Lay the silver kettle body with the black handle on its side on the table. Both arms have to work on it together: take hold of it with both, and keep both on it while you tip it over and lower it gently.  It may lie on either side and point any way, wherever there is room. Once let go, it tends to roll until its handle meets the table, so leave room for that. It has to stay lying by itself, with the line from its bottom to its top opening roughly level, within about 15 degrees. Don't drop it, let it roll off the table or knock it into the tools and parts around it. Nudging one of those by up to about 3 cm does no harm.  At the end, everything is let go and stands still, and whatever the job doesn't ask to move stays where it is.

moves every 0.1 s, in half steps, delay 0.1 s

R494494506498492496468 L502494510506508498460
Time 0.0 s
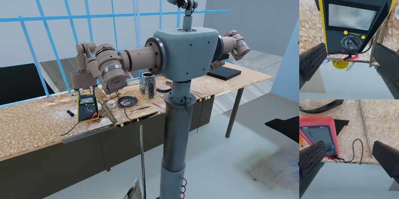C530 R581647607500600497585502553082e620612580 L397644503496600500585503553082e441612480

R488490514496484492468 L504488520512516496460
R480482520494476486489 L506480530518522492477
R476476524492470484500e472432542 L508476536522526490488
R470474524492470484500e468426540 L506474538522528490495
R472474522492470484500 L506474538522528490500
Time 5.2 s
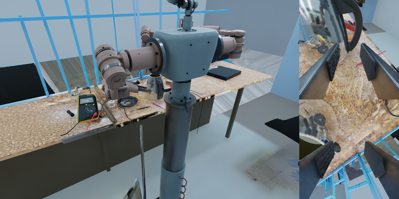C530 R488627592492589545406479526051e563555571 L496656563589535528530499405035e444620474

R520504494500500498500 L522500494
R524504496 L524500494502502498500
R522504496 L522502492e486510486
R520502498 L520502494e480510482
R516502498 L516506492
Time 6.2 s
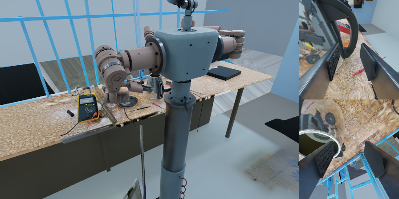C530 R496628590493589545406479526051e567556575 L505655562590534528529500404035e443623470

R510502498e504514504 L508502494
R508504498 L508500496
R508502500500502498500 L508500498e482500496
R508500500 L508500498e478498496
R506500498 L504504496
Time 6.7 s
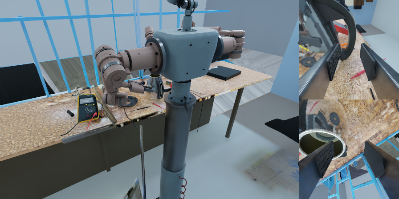C530 R498628590494589545406480526051e568558577 L508655561590533528529500404035e441624468

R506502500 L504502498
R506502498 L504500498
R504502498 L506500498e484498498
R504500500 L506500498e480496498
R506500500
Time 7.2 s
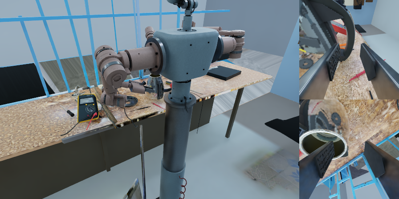C530 R499628589494589546406480527051e569558577 L509655560590533528529500404035e439624468

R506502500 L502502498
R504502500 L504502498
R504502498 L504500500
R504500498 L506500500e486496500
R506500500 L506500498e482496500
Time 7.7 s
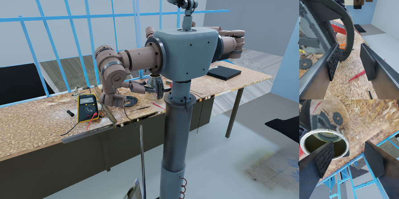C530 R501628589494589546406480527051e569558578 L510655560590533528529500404035e437624467

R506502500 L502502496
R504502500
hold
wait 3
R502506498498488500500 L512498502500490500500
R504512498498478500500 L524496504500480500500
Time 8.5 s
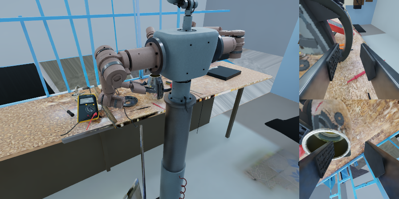C530 R502629589494589545405480525051e570559579 L511655560590533529531500405035e436625466

R506512502500482500500 L522502498502482500500
R504512502500486500500 L522504500502486500500
R502512502500488500500 L526504506500488500500
R502512502500488500500 L526504506500490500500e508512482
R500512502500488500500 L524504506502490500500e502510484
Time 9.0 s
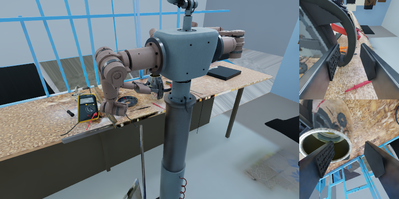C530 R502632589487589543403481511051e576560583 L517655562585533542545499411034e441631457

R500510502500492500500 L516504502502492500500
R500512504 L514504502
R500514508 L514506506
R498514508 L514506508
R498512506 L514504506e494492512
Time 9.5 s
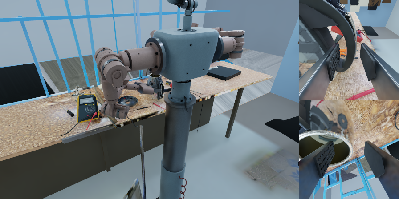C530 R502635589485589542402481506051e578562584 L521656563583532546549500413034e442633455

R498512506 L512502506e490492512
R498510506 L508506506
R498508504 L506504504
R498508504 L508502504
R500508504 L508500504
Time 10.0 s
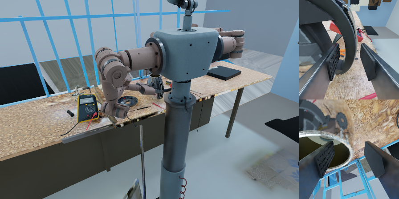C530 R502638591485589542402481506051e578564584 L524658564582532546549500413034e442632457

R500506502 L508500504e490492510
R498506504 L506502504e486492510
R498506504 L504504502
R500504502 L506502502
R500504502 L504502502
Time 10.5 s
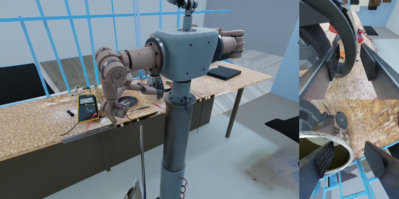C530 R502640592485589542402481506051e578565584 L526658565583532546549500413034e441631458

R498504502 L504502502
R498504502 L504500502e490492508
R498504502 L504500502e488492510
R500504504 L502502502
R500504502 L504502502
